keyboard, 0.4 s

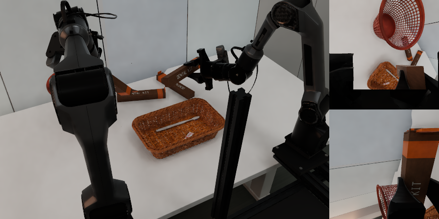R 84 648 1014, -73 35 59, 25 94 -25, 35. L -201 514 808, 1 85 52, 18 -51 84, 24. Camera 829, 0 63 77, 100 0 0

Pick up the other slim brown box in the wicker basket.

R> x4 L> a26 r37 w9 i7 e9 j11 x3
